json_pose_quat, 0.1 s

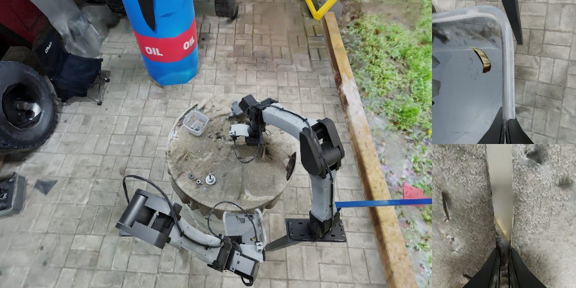R 347 -81 35, 1 8 -100, 100 -1 1, 11. L -66 -37 -13, 24 -38 -89, -97 -11 -21, 2. Camera -136 48 891, 48 2 -88, 3 -100 -1
{"right": {"position": [0.347, -0.081, 0.035], "rotation": [0.023, -0.708, -0.705, -0.033], "gripper": 0.011}, "left": {"position": [-0.066, -0.037, -0.013], "rotation": [0.060, 0.711, -0.665, 0.222], "gripper": 0.002}}

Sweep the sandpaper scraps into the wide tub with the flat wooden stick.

{"right": {"position": [0.363, -0.077, 0.026], "rotation": [0.035, -0.708, -0.705, -0.029], "gripper": 0.000}, "left": {"rotation": [0.060, 0.710, -0.665, 0.221], "gripper": 0.000}}
